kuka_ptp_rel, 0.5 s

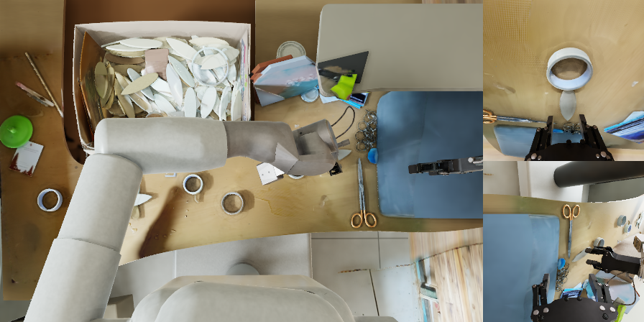R joints 92 94 -112 -92 -106 -68 -49, 285 -387 126, 1 58 -81, -4 81 58, 68. L joints -75 -10 105 -71 85 -50 -16, 331 -215 35, 11 -35 -93, 95 31 0, 43. Camera 152 1 988, 17 0 -98, 0 -100 0

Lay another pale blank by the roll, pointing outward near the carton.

R: GRIP(70.0)
L: PTP_REL {A1 -3.43, A2 14.90, A3 -8.25, A4 -20.07, A5 -26.43, A6 -4.17, A7 -26.03}
L: GRIP(44.1)
